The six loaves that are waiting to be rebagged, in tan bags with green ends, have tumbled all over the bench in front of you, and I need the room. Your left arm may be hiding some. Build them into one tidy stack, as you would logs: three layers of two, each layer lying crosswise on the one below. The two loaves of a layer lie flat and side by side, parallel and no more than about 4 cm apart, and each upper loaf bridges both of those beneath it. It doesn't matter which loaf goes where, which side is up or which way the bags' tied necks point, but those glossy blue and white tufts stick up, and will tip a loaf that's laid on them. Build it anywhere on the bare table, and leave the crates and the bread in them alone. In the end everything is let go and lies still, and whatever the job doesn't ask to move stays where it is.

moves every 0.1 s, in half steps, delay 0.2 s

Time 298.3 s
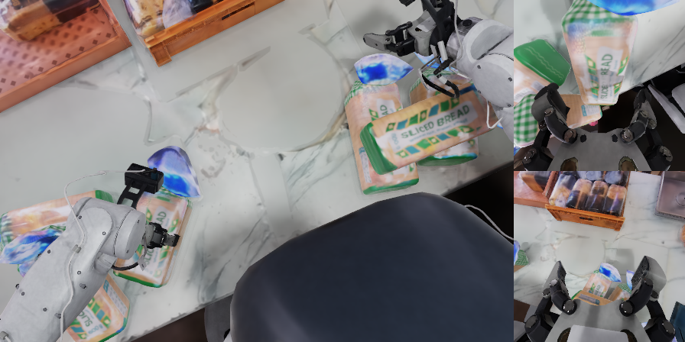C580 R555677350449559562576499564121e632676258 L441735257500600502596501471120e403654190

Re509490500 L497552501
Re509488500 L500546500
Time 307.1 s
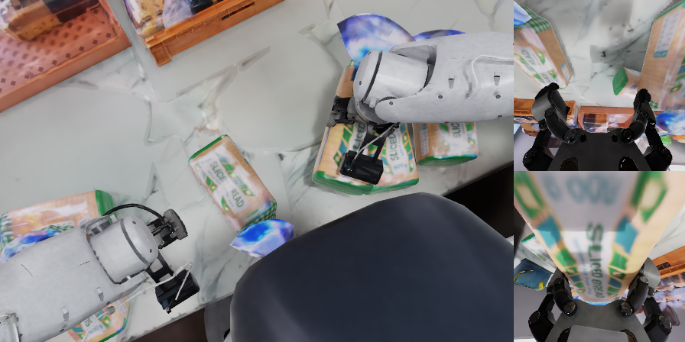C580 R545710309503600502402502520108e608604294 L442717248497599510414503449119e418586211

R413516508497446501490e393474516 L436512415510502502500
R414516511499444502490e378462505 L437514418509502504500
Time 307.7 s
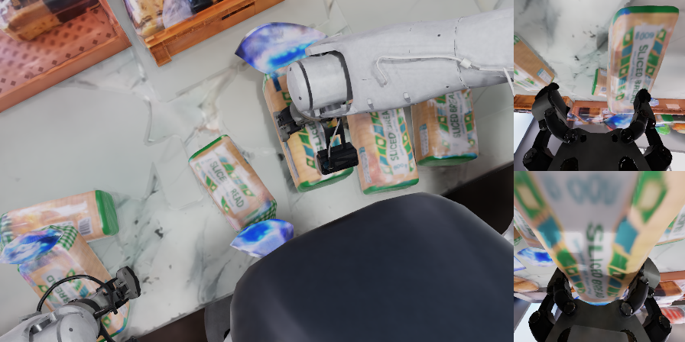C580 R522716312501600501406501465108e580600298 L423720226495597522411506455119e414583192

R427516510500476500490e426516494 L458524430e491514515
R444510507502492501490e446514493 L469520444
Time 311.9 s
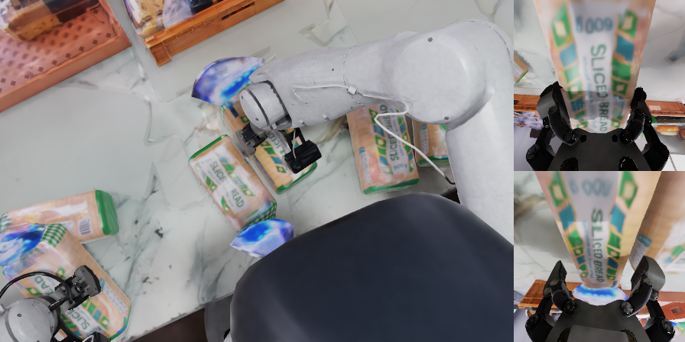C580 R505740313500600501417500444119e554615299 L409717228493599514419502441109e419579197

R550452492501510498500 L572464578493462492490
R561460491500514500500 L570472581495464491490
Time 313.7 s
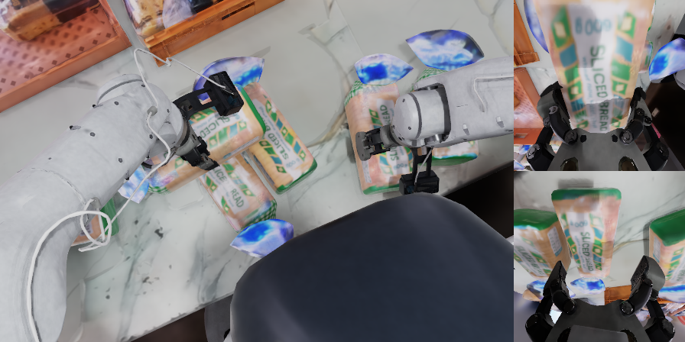C580 R569731303501600501402501483119e604598292 L473704301522597514552500415108e444588238

R513500495 L523496531
R505500498 L511494514
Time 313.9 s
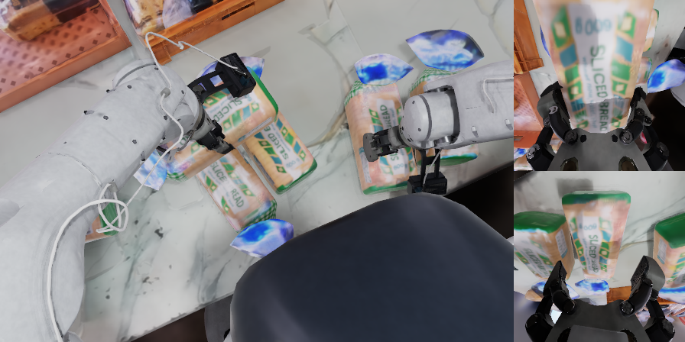C580 R573731303501600501401501483119e606597291 L479704308523596516555500417108e446591241

L506494505
L506494505
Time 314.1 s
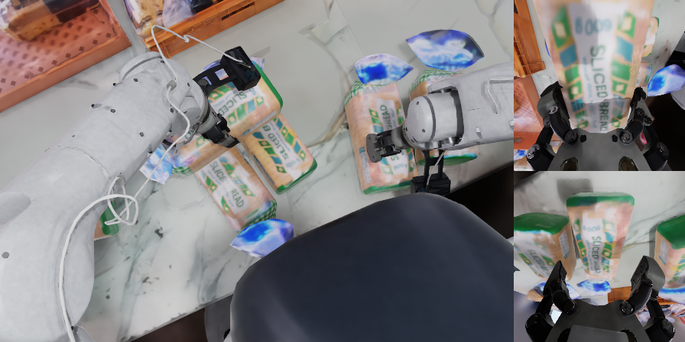C580 R574731302501600501401501483119e607597291 L480704310523596516556500417108e447593243

L506492505
L506492505
L504494506
L502494505
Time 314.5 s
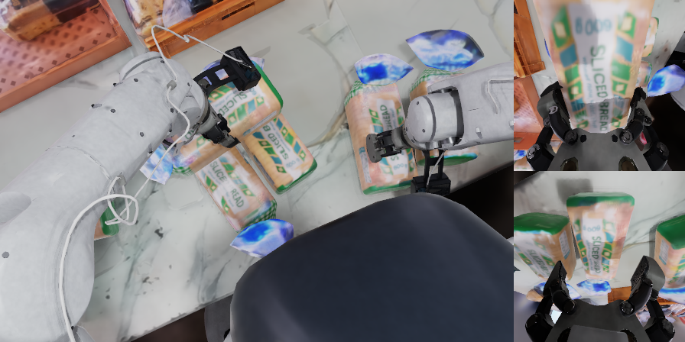C580 R574731302501600501401501483119e607597291 L481704310524596516556500417108e447593243

L503496504
hold
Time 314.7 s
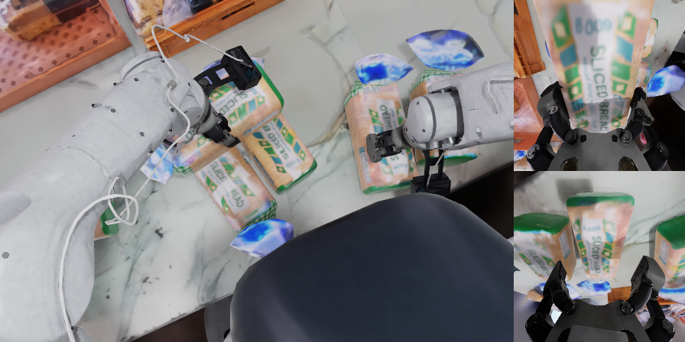C580 R574731302501600501401501483119e607597291 L481704310524596516556500417108e447593243

hold
hold
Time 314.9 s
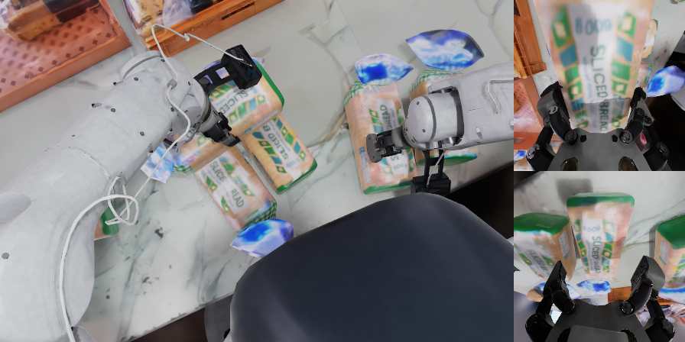C580 R574731302501600501401501483119e607597291 L481704310524596517556501417108e447592243

hold
R498508510 L499510502
R497518521 L501520503
R496532533 L502536501
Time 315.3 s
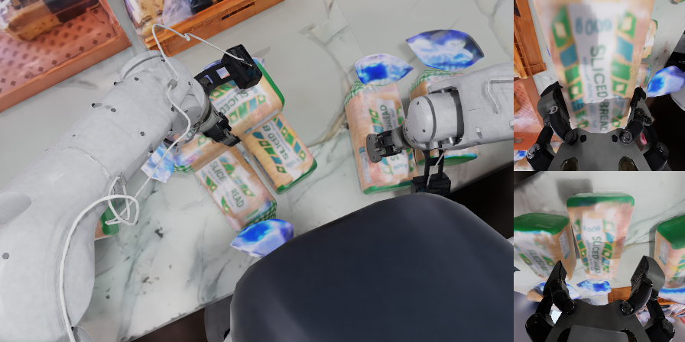C580 R574731302501600500401501483119e606597291 L481704311524596517556501417108e447593243

R497540540 L501546498
R497550540 L501552498
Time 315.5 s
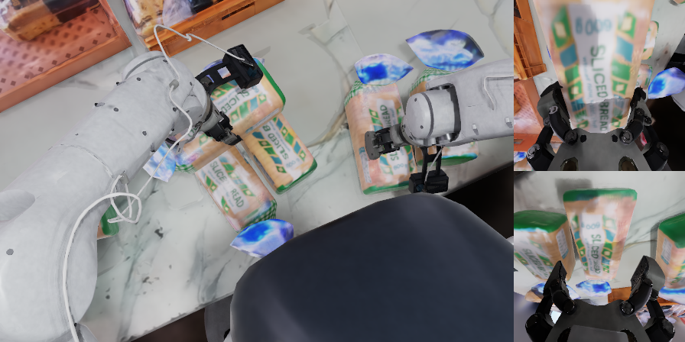C580 R573734305501600501401501483119e606599293 L482706311524595517556501417108e447594244

R495558540 L501554498
R495556524 L499548497
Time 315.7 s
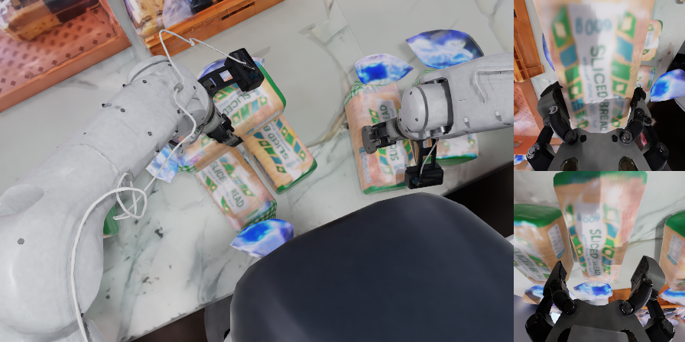C580 R573738309500600501401500483119e604603295 L482710311524595517556501417108e448597245

R499550511 L497542496e489534510
R501538503 L496530498e488528508
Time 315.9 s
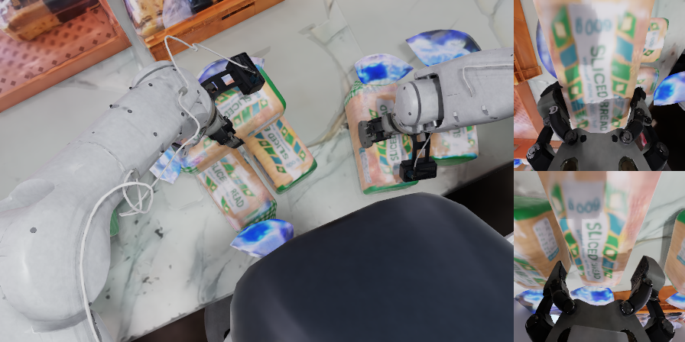C580 R572743313500600501401501483119e602608298 L482715311524595517556501417108e448600247

R499526502 L499522497
R497512501500502500461 L501512498500500500514
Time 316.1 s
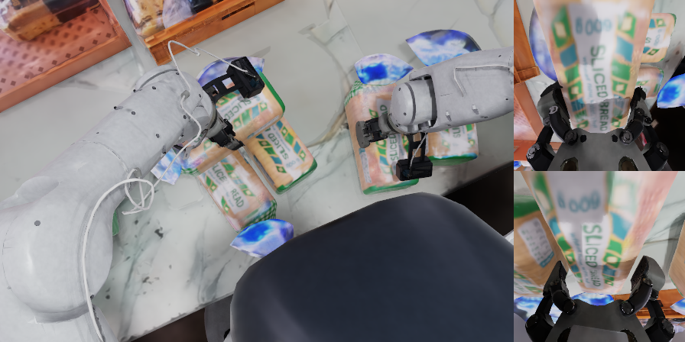C580 R572748313501600500401501483119e600612300 L482718311524596517555501417108e447602248

R499504502500502500460 L499506497500500500514
R502502501500500500464 L499506497500500500511
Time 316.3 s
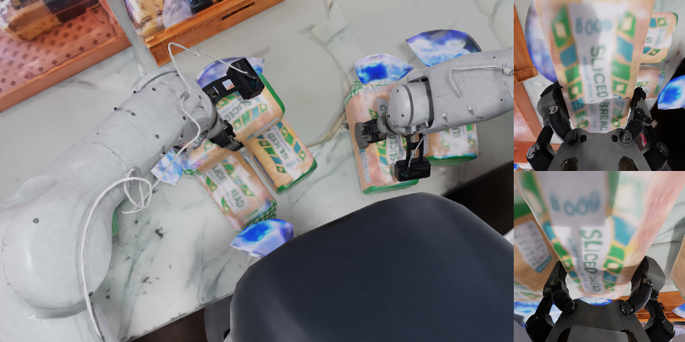C580 R572750314501600500401501483116e600613301 L482719311524596517556501417109e447604248

R502502501501500498466 L499508493
R502502501501500498466 L499508493
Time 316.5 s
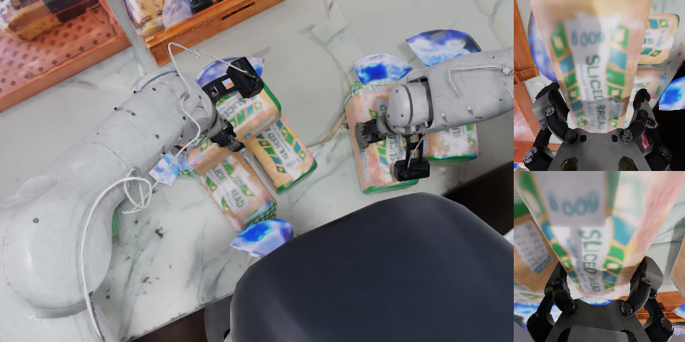C580 R572750314501600500401501483114e600613301 L482719312524595518556502417119e447604248

R502502501500500500467 L499508493
L499506493
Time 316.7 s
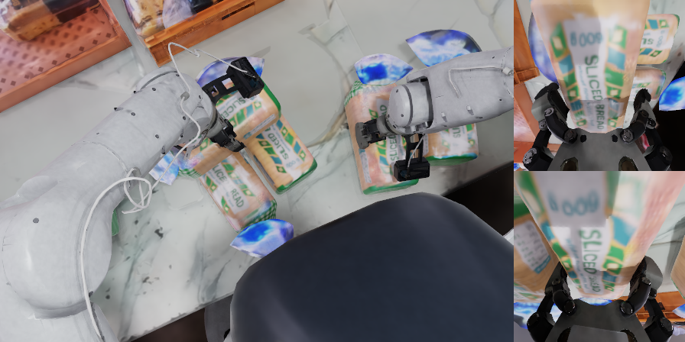C580 R572750314501600500401501483114e600613301 L482719312524595518556502417120e447604248

R500484500 L499488493
R500466500 L500468496
R486434491503506499490 L497436496
R470410484503510499490 L494412499
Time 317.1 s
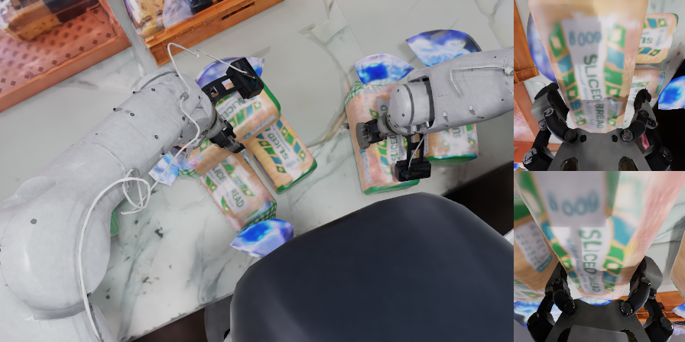C580 R572748313501600500401501483113e600612300 L482718311524596517556501417120e446602247

R450396470501524503490 L462412487e458448454
R442390464504540502490 L437424470e437454442
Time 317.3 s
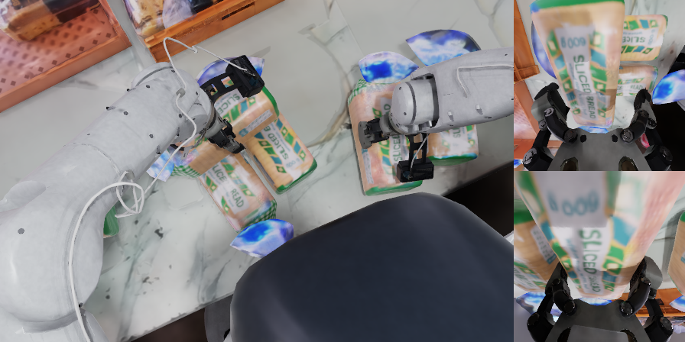C580 R570739310502600499401502488113e602605297 L482709310524596516556500417120e444597244

R435402463504542502490 L408450451499502502500
R437416469503538504490 L395466442497506505500
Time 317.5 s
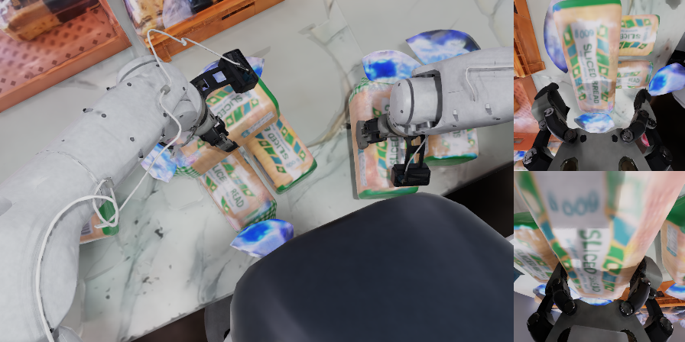C580 R567731307502600499400502499113e604600294 L477703308524596517555501417120e441593240

R441430475503534504490 L382494436496508509500
R442438477504530502490e465452481 L383510439495510511500e430510446
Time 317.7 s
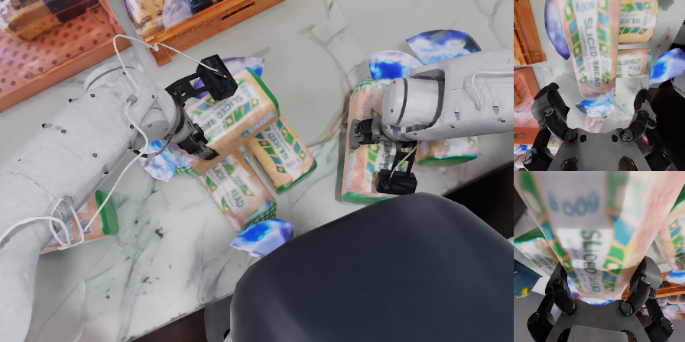C580 R561722303502600499401502515113e607596290 L468699303523596515553501415120e435590234

R440444481503528499490e441446484 L386530436492512512500e430526452
R441448486503528499490 L394542438493512510500
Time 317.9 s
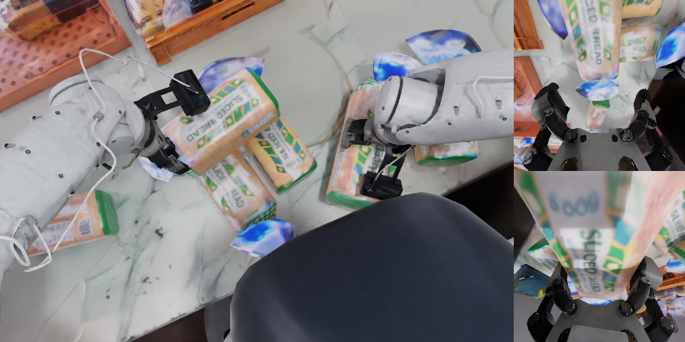C580 R555715299501600499404501529113e606593288 L456699296520597513550501413120e429589228

R433454488504530500490 L397554437493512510500
R428458489504530500490 L396560439493512510500
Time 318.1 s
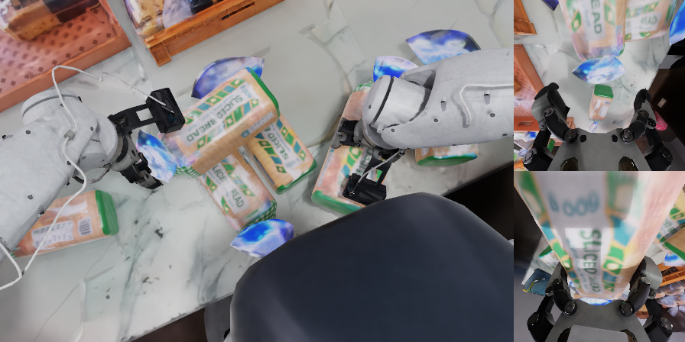C580 R550710297501600498408502539113e600588287 L444702290516598510545502411120e422591223

R421460490504532500490 L399564438493512510500e450546466
R416460490504534500490 L398566439493510510500e452550465
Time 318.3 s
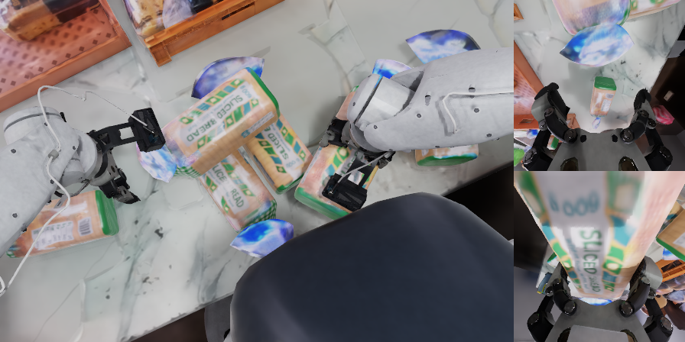C580 R543706295501600498414502551113e594584285 L433708284512599507540502408120e417594220

R411458492504536500490 L402568441495510511500
R407458492503536499490 L400568440495512511500
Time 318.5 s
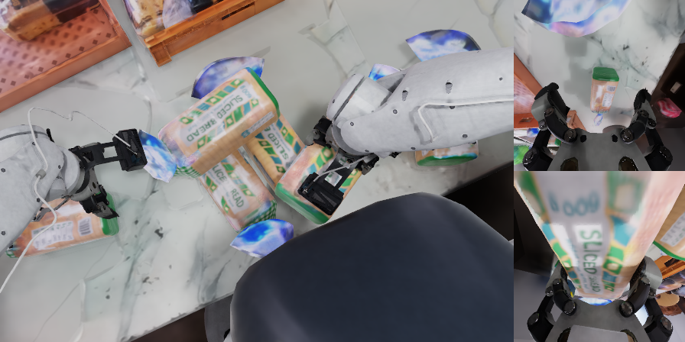C580 R535702293501600499421502562113e586580283 L422714277508600504535501406120e413598217

R405458491503532499490 L409564444494508508500
R405458491504526500490 L417560450497504507500
